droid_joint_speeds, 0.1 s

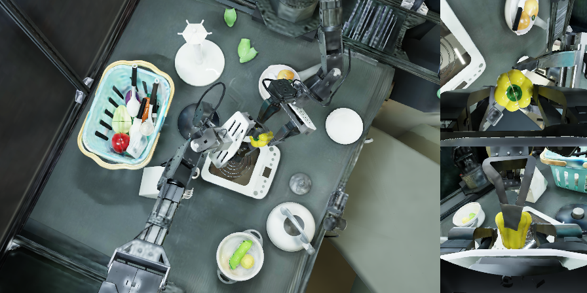R joints 33 1 40 -86 52 144, -77 -50 154, 40 79 -46, 76 -57 -31, 47. L joints 8 13 14 -59 41 -20, -70 -37 158, -52 -56 -65, -19 -66 73, 45. Camera -101 236 1280, 10 -19 -98, -91 -40 -1

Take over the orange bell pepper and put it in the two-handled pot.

[0.00, -0.02, 0.02, -0.04, -0.05, 0.00, 0.00, -0.01, -0.05, 0.06, 0.00, -0.06, -0.01, 1.00]
